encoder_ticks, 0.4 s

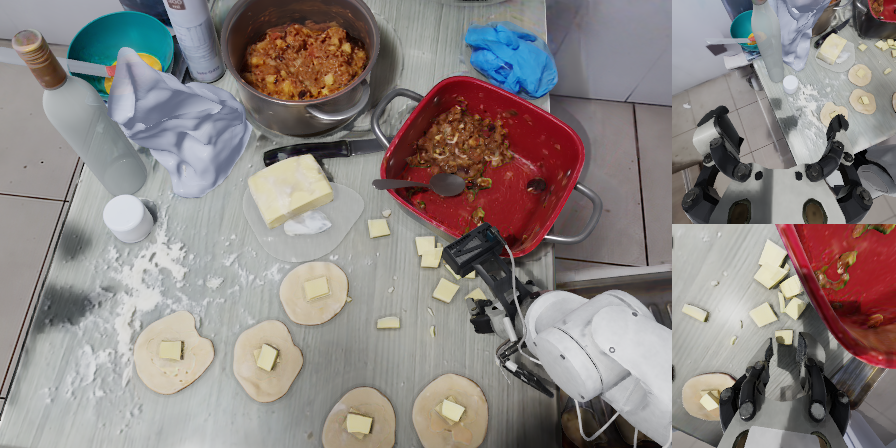R joints 20 -29 -19 -119 -1 19 52, 436 -171 28, 42 28 -86, 63 -77 6, 33. L joints 113 -29 -162 -118 -8 -18 -80, 355 440 260, 75 -31 -58, -40 -92 -3, 120. Camera 189 8 815, 39 5 -92, 12 -99 0
2276,1720,1837,696,2040,2263,2642,33,3336,1713,202,704,1958,1840,1139,120

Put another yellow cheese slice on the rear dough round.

2257,1705,1829,712,2033,2264,2622,19,3336,1713,202,704,1958,1840,1139,120
